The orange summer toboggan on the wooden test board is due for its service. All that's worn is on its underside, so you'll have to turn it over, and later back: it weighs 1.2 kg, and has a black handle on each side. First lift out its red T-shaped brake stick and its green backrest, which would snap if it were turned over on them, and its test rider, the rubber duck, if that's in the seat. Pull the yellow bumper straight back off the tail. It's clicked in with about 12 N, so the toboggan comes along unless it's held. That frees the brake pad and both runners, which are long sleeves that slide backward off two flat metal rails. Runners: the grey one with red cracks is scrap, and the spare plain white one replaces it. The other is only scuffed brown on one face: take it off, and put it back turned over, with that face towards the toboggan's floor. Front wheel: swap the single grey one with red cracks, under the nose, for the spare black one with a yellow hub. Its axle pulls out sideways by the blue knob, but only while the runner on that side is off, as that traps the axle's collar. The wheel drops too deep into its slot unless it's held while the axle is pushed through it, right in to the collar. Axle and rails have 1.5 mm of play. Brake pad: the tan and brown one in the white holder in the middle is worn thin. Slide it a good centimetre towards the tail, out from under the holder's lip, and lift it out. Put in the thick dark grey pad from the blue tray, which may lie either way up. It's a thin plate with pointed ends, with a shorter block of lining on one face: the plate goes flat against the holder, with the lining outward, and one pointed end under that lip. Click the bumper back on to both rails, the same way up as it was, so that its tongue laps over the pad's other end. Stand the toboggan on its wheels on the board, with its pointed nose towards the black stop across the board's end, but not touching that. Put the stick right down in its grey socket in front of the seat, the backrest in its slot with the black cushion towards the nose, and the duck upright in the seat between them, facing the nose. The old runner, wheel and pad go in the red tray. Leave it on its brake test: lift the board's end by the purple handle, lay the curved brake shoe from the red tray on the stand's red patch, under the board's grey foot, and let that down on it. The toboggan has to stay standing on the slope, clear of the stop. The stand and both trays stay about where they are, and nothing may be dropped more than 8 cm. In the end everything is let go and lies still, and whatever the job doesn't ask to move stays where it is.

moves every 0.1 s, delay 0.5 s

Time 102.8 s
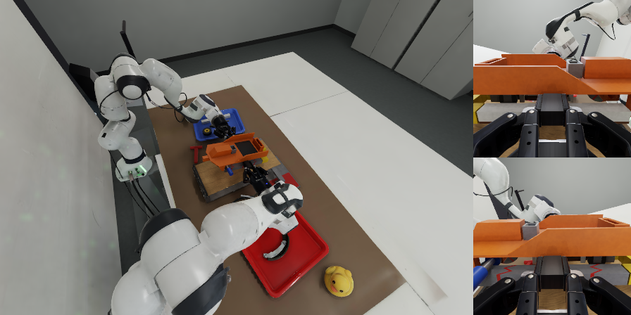C553 R515689382456501590586530542025e473612264 L497690418543498410413473459025e389611440

R508471502489502526490 L508467502489500527490
R508474502489502526490 L508469502490500527490
R509477502489502526490 L509472502490500528490
R509478502489502526490 L509473502490500528490
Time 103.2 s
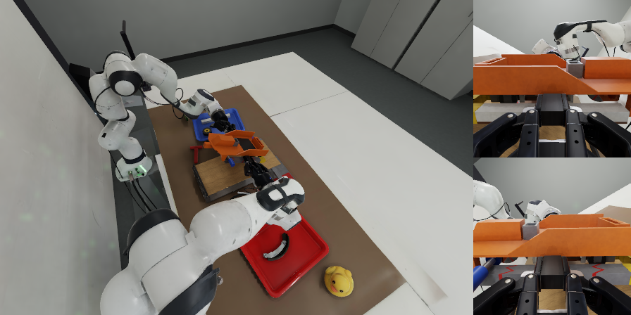C553 R515680382456501590576555536025e468609262 L497681419543498410423447464025e383608441

R510482502489502526490 L510477501490500528490
R510484502489502526490 L510480501489500527490
R510488502489502526490 L510483501489500527490
R511490502489502526490 L510486501489500527490
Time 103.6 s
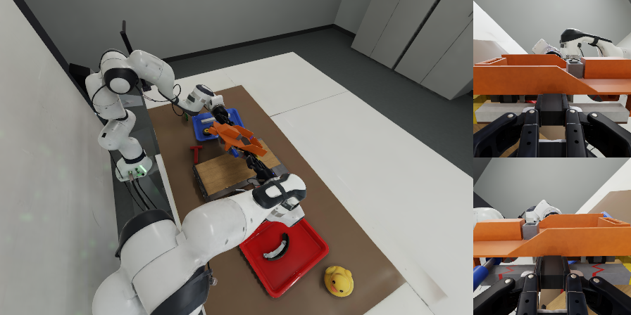C553 R516673383456501590559575528025e465607262 L498674420543498410438426473025e379607441

R511493503489502526490 L510488502489500527490
R511495503489502526490 L511491502489500527490
R512498503488502526490 L511494503489500528490
R512501504488502526490 L512496503489500528490
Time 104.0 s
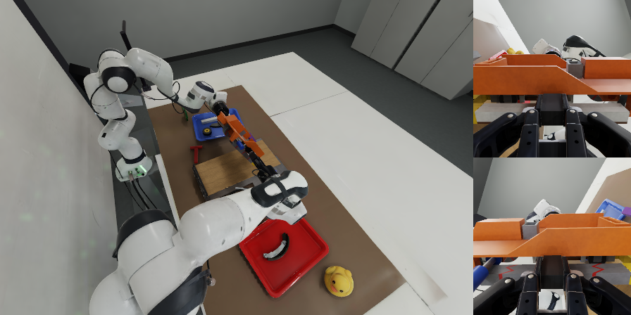C553 R517668383456501590536592516025e464607261 L499669420543498410462409484025e378606441

R513505504488501526490 L513500504489500528490
R514508505488501526490 L515503504490500527490
R516512505488501526490 L516507505489500527490
R516515506488501526490 L517510505489500528490
